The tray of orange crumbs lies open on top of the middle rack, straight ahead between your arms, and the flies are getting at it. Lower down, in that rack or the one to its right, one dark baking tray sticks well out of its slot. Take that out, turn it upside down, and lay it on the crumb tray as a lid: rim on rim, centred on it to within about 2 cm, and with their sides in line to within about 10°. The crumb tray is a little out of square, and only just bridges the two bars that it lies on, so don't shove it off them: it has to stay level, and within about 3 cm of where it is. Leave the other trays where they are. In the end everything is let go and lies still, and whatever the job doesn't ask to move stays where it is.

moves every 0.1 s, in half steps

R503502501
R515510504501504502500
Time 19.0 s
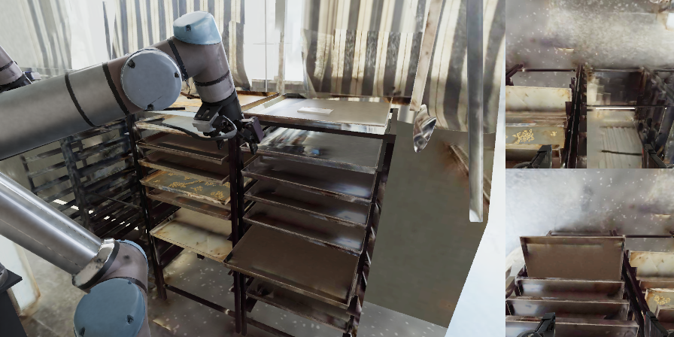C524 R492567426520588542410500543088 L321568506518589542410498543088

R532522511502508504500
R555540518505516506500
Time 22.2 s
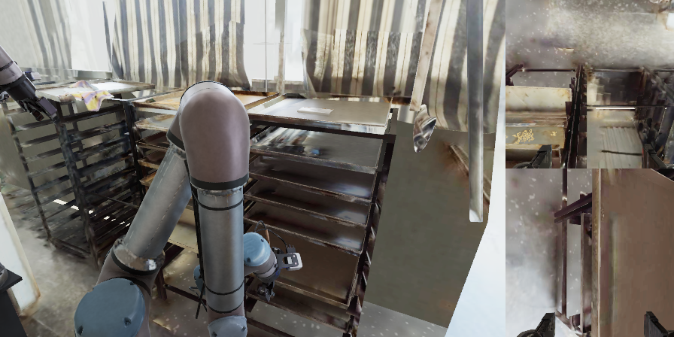C524 R519679432525582552535443574088 L321568506518589542410498543088

hold
hold
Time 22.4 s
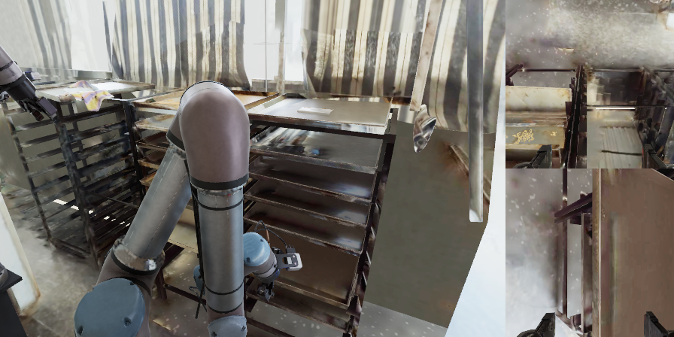C524 R519679432525582551536443574088 L321568506518589542410498543088

hold
hold
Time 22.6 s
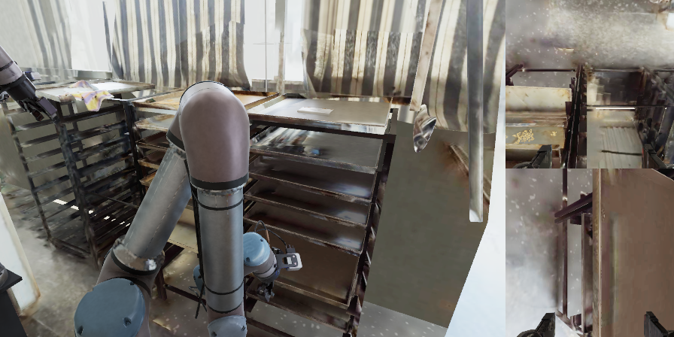C524 R519679432525582551536443574088 L321568506518589542410498543088

R503510507511500495486
R506520513522500490486
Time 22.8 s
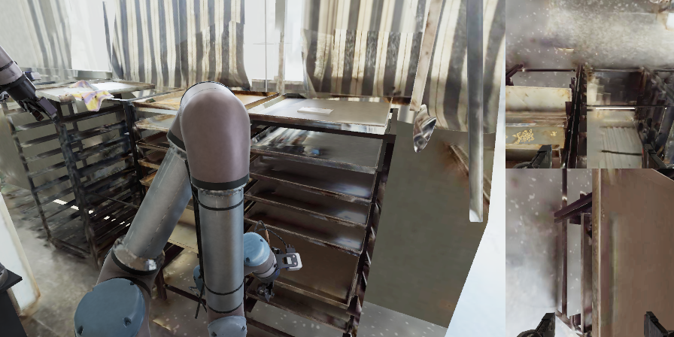C524 R519679432526581552535442573088 L321568506518589542410498543088

R508528516529500486486
R509534520534500484490
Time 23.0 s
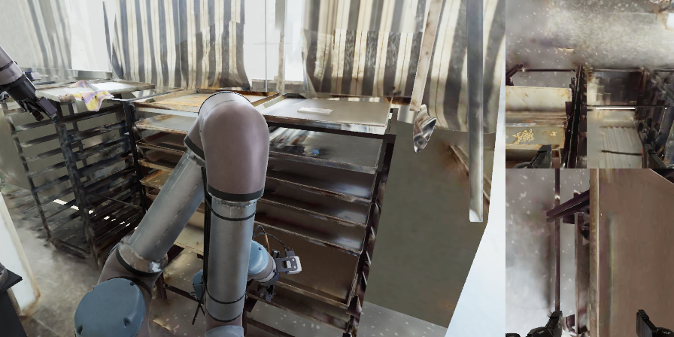C524 R519681433528577557534437570074 L321568506518589542410498543088

R509536520538500482493
R509536520538498482494
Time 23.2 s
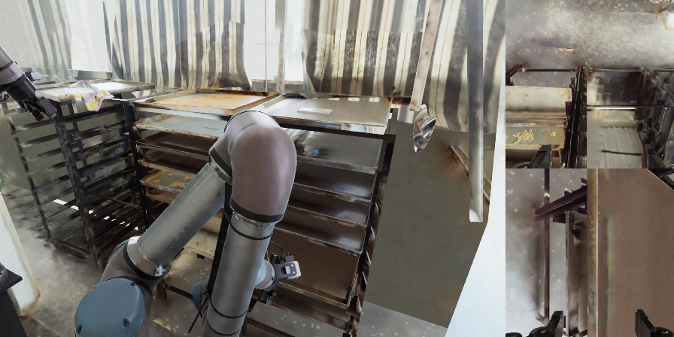C524 R520683434530572563531430565073 L321568506518589542410498543088

R510536522538498482488
R511536523538498482488
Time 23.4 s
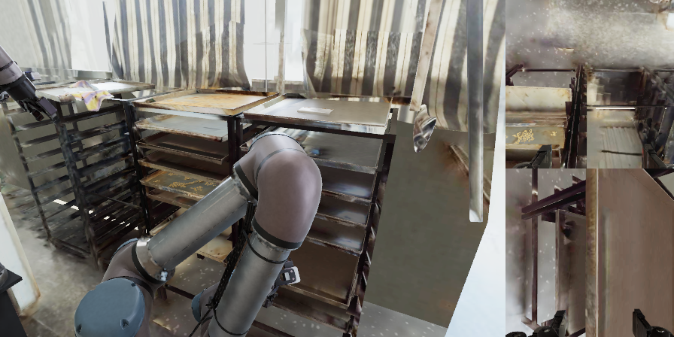C524 R521685436533565568528424559068 L321568506518589542410498543088

R512536525538500482493
R509528518529500486494
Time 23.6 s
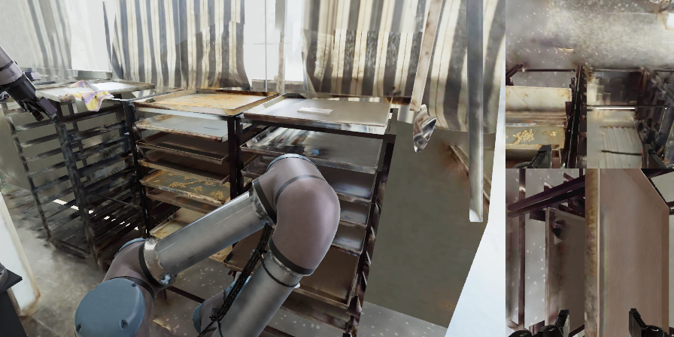C524 R521687437534560572526420554062 L321568506518589542410498543088

R508528523527500487493
R509526524525500488494
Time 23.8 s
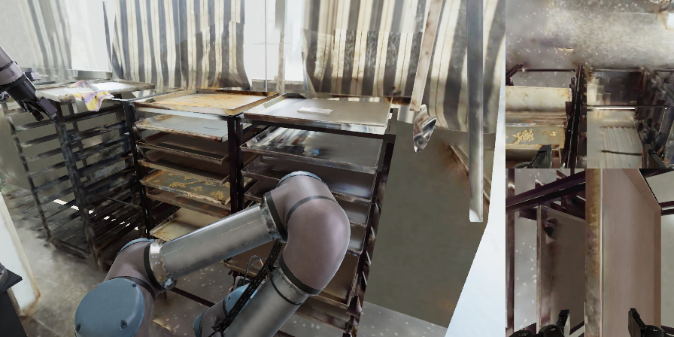C524 R522689438536554576524416549061 L321568506518589542410498543088

R514526529527500487494
R515528533527500487490
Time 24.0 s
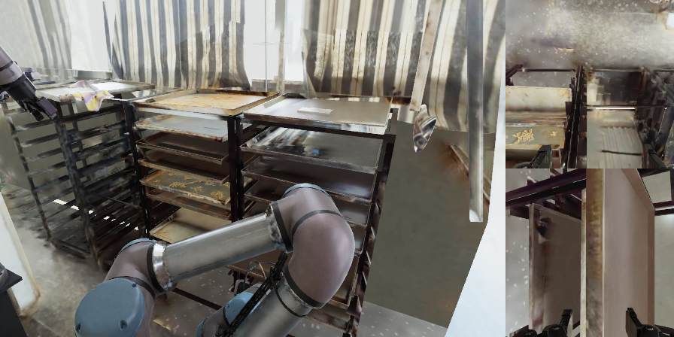C524 R523690440538548579521412543056 L321568506518589542410498543088

R512522525522500490500
R513518527518500491494
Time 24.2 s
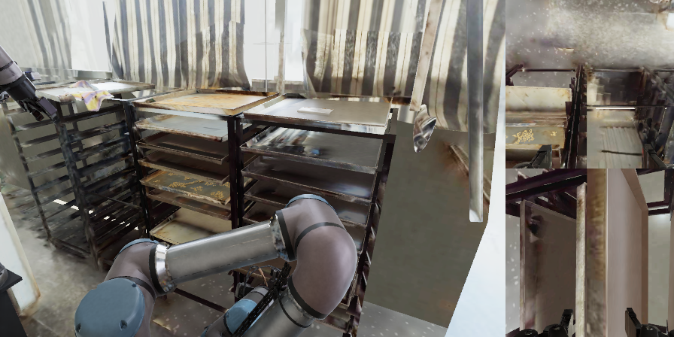C524 R524692442539544581519410540055 L321568506518589542410498543088

R513516532516500492494
R514514535514500493500
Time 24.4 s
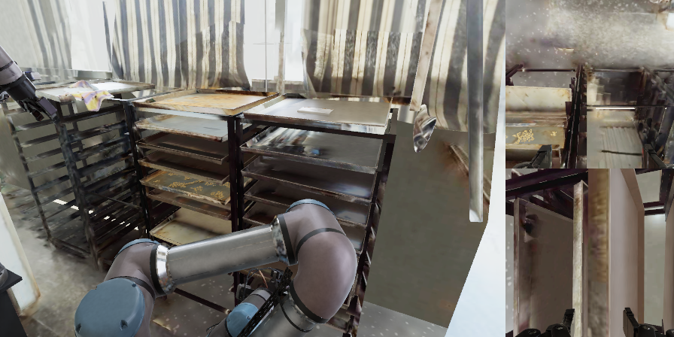C524 R525693444540540583517408536051 L321568506518589542410498543088

R516514539514500493500
R518514542514498493500
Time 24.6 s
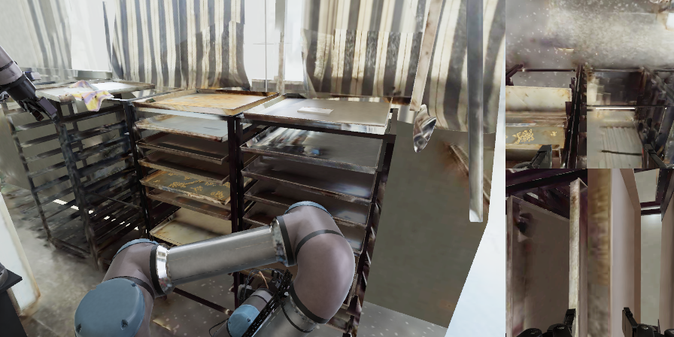C524 R526694446540536584516407533050 L321568506518589542410498543088

R520514542514498493500
R521516543514500493500
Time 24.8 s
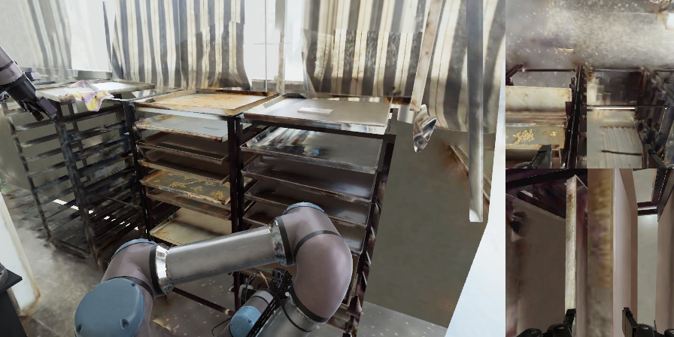C524 R527694448541534585515406531050 L321568506518589542410498543088

R516512534511500495500
R512510525507500497460
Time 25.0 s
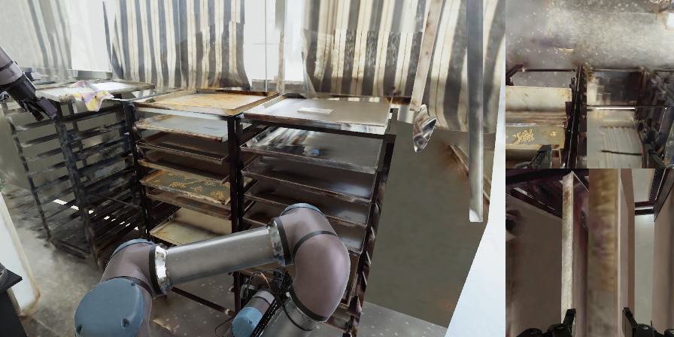C524 R528695451541531586513405528050 L321568506518589542410498543088

R507506514504500498460
R503504507502500499460
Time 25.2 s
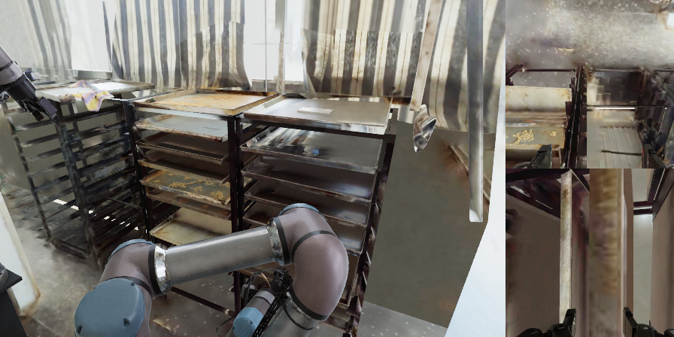C524 R529695452541530586513404527042 L321568506518589542410498543088

R502502504
R501502502500500500465
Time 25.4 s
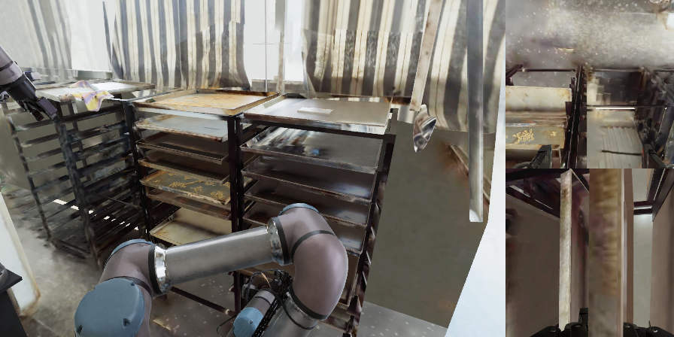C524 R529696452541529586513404526024 L321568506518589542410498543088

R500502500500500500476
R500502500500500500476
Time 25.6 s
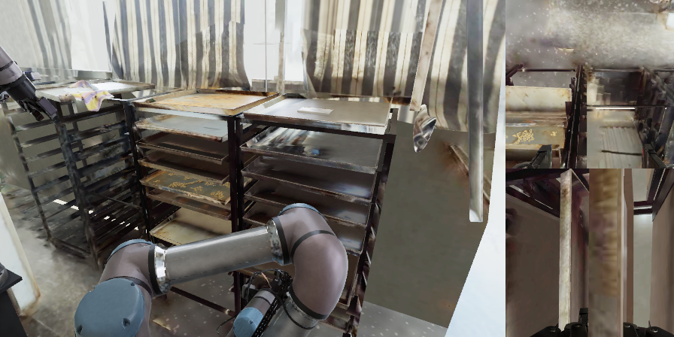C524 R529696452541529586513404526024 L321568506518589542410498543088

R500500500500500500476
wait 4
R496454486487500506490
R492408475477498511490
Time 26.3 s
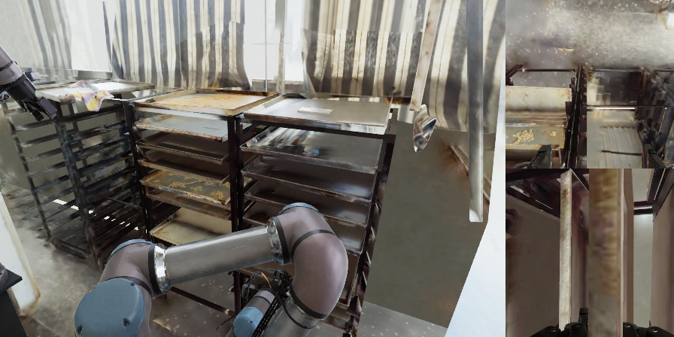C524 R529694452541531586513405528024 L321568506518589542410498543088

R484374448467498515490
R476356425462496518490
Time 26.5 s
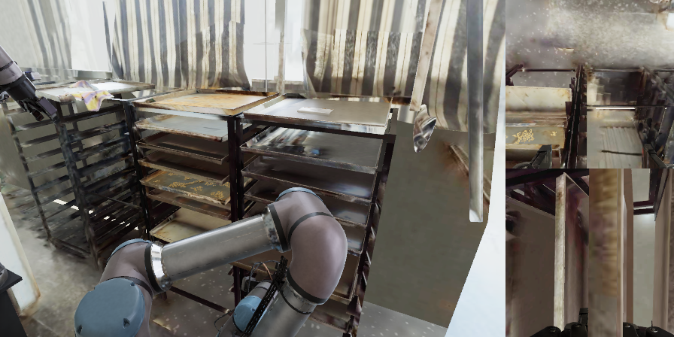C524 R528687450540538584516407534024 L321568506518589542410498543088

R472384422469496515490
R471414430477496511490
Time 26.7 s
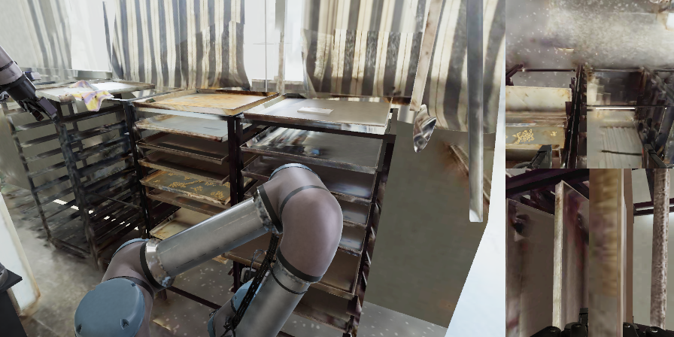C524 R527679445538545581519411541024 L321568506518589542410498543088

R472444440486498507490
R476462449491498504490
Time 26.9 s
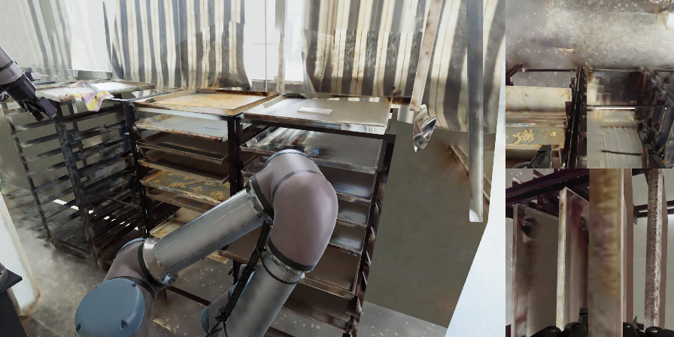C524 R525675441536549579521413544024 L321568506518589542410498543088

R480472454493498503490
R483476455495498503490
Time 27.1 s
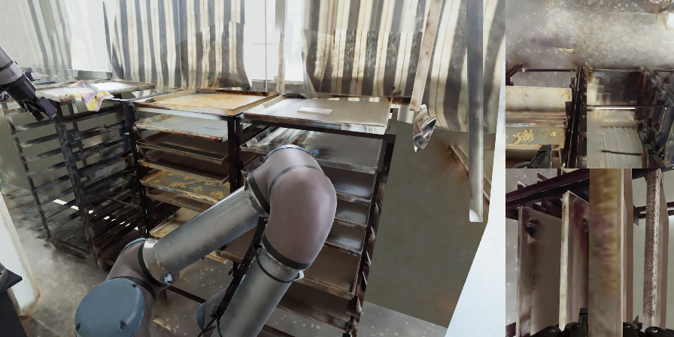C524 R524674438536550579521414546024 L321568506518589542410498543088

R486478456495498503490
R486478456
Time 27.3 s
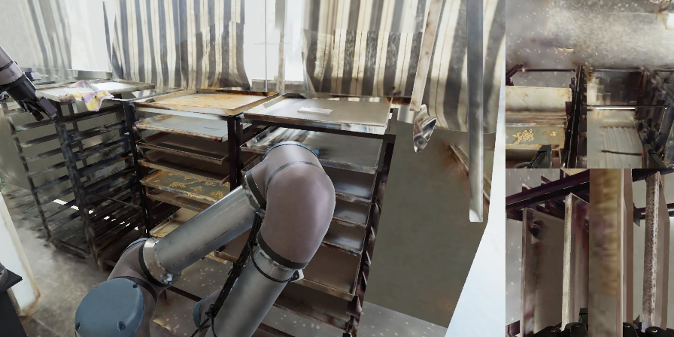C524 R523673435535551578521414547024 L321568506518589542410498543088

R488482466
R480458439489498505490
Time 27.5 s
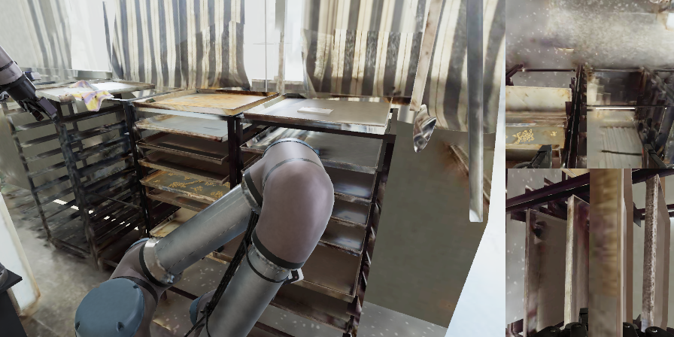C524 R523672433535552578522415547024 L321568506518589542410498543088

R472436414484496508490
R473440420484496508490
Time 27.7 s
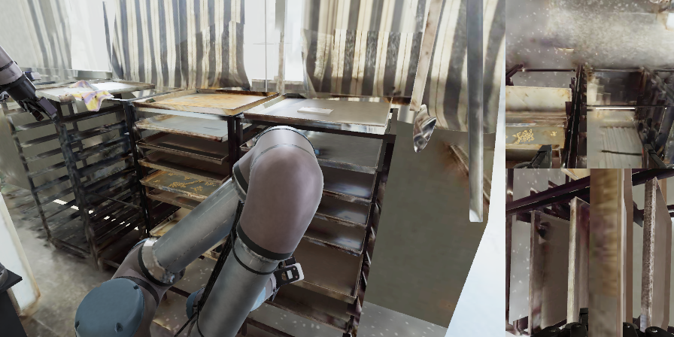C524 R522669430534554577522416549024 L321568506518589542410498543088

R469418422483496506490
R473432444489498505490
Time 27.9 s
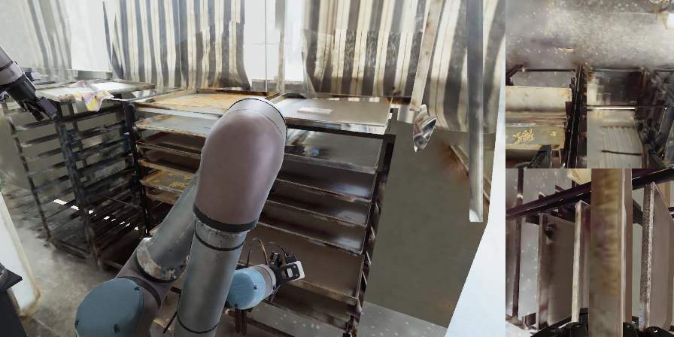C524 R520665424532558575523418553024 L321568506518589542410498543088

R474414446488498503490
R478424457491498504490
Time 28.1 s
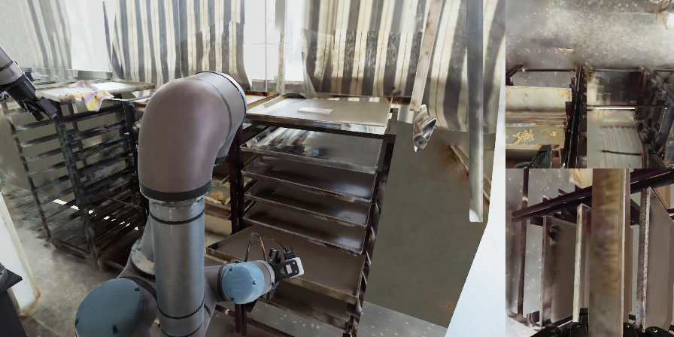C524 R519659420531560573524420555024 L321568506518589542410498543088

R481392469496498502490
R484364481504498498490
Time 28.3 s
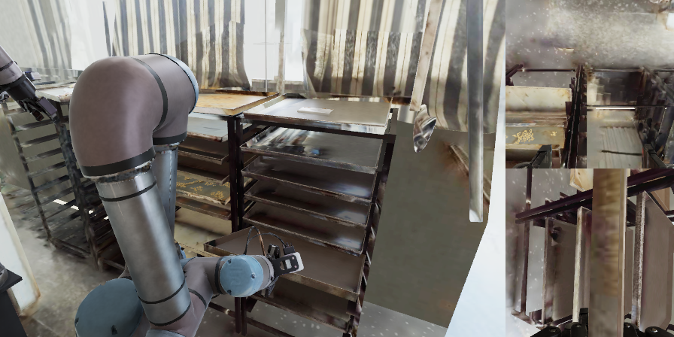C524 R517653418530562573524421557024 L321568506518589542410498543088

R489336492500500500490
R494316501494500501490
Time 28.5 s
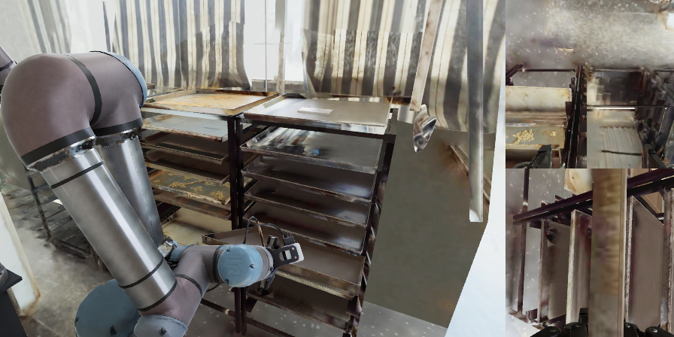C524 R517647417530561573524421556024 L321568506518589542410498543088

R495354503492500502490
R494354510477500508490
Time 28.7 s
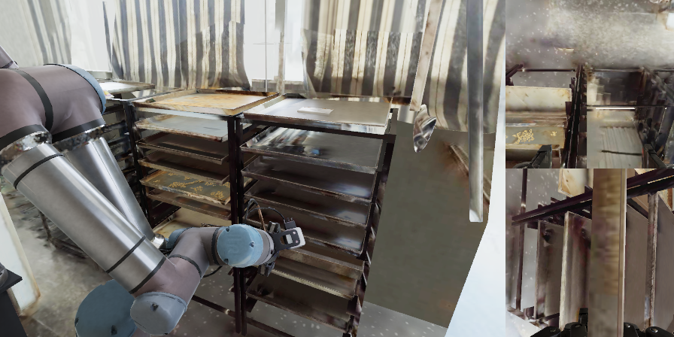C524 R517634417530563572525422558024 L321568506518589542410498543088

R493354512465500514490
R497352521452500520490
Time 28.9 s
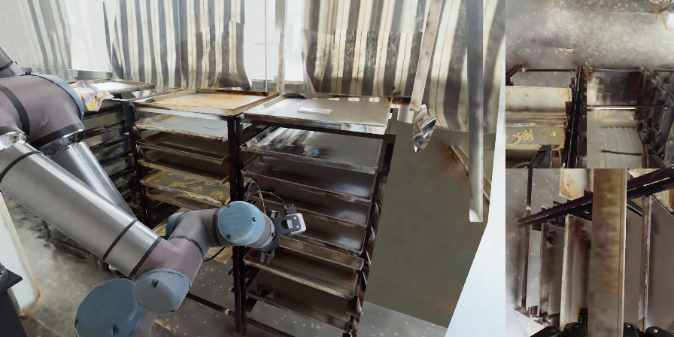C524 R517627418527568568527427563024 L321568506518589542410498543088

R502348528444500522490
R505356538440500522490
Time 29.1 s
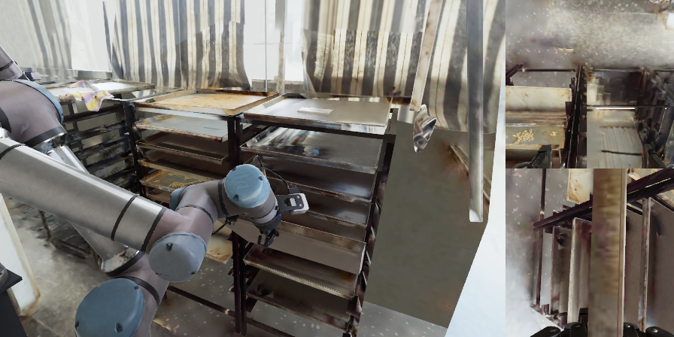C524 R517618419523577559531436571024 L321568506518589542410498543088

R509364542438500523490
R502360528436502524490
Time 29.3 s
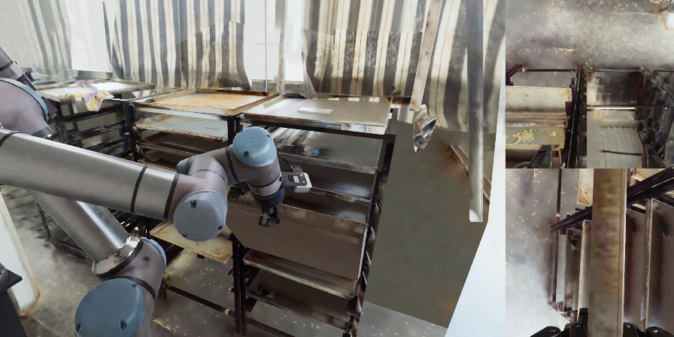C524 R517612421520583552533445576024 L321568506518589542410498543088

R494354512437502526490
R482366484437504526490
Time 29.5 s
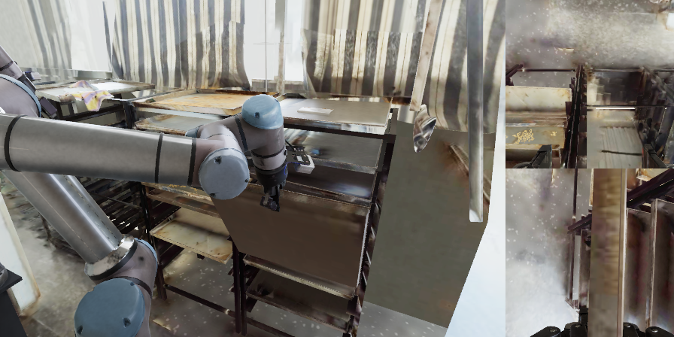C524 R517602423514592537537460584024 L321568506518589542410498543088

R471380463437506526490
R471414463449506520490
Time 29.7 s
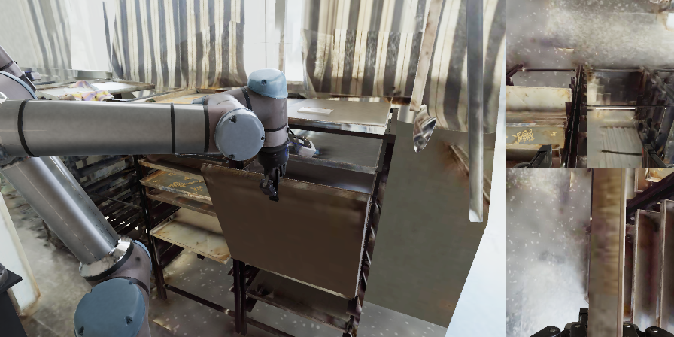C524 R515595421509597524540474588024 L321568506518589542410498543088

R477442466462504514490
R484464475474502510490
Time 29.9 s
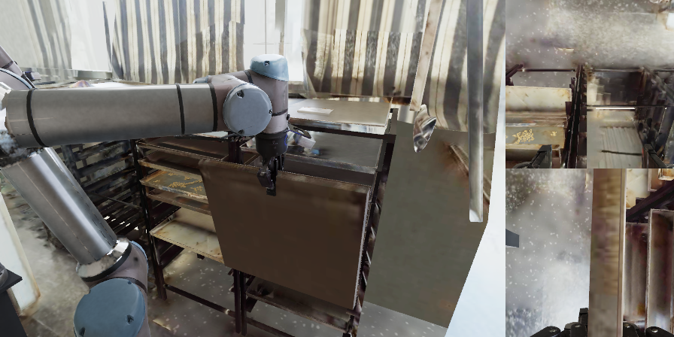C524 R514591419506599515541484590024 L321568506518589542410498543088

R490480483481502507490
R491488486487502506490
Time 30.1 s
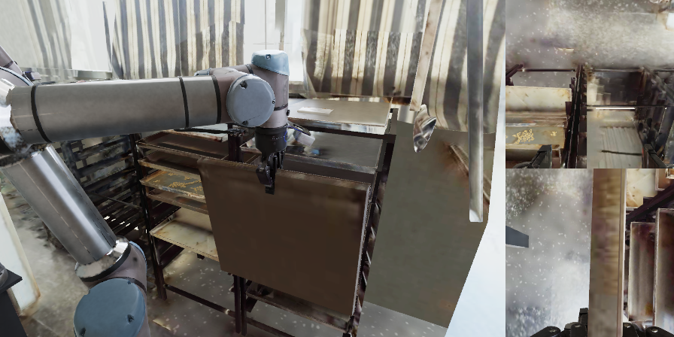C524 R513589418504599511542488590024 L321568506518589542410498543088

R493492490489502505490
R496494491491500504490
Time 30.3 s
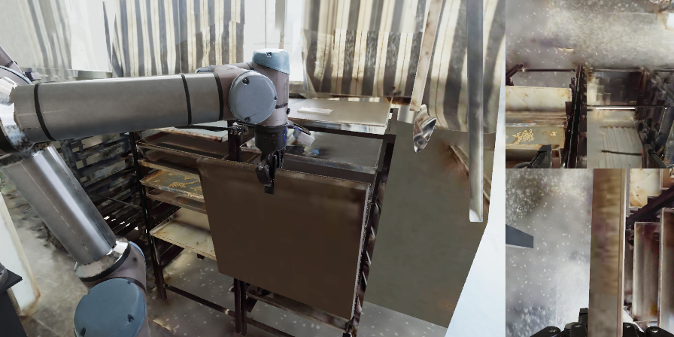C524 R512589417503600509542491590024 L321568506518589542410498543088

R497494493492500502490
R497496493492500502490
